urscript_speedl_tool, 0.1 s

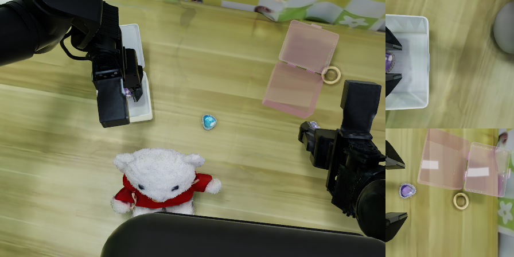R 243 834 124, 5 89 45, 99 0 -12, 59. L -135 889 207, 3 97 -24, -99 0 -12, 32. Camera 920, 0 99 15, 100 0 0

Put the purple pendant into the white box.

speedl(in_tool([-0.013, -0.021, -0.012, 0.03, 0.00, 0.03]), a=5) # right
rq_move(116) # right
speedl(in_tool([-0.002, -0.001, 0.005, 0.00, 0.00, 0.00]), a=5) # left
rq_move(204) # left
